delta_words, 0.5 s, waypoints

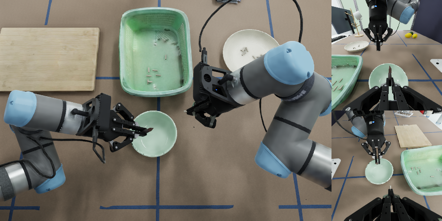R 78 682 250, -49 87 1, 5 2 100, 4. L -59 717 204, 82 58 -1, -1 0 -100, 11. Camera 796, 1 94 35, 100 -1 0

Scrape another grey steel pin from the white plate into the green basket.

R left 81 down 11 near 48 tipaway 1 ccw 3 tipleft 6 close 4 L left 1 down 1 tipaway 0 close 10
